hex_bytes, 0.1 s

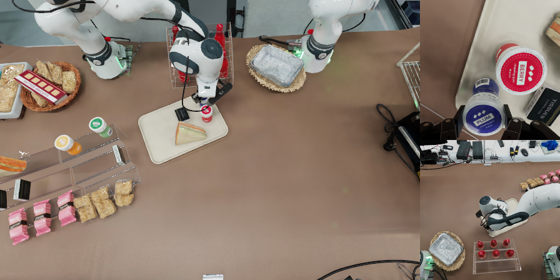R -68 872 573, -14 98 14, -71 0 -71, 55. Camera 949, -4 92 38, 100 4 0

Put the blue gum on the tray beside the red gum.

800800800800800800352
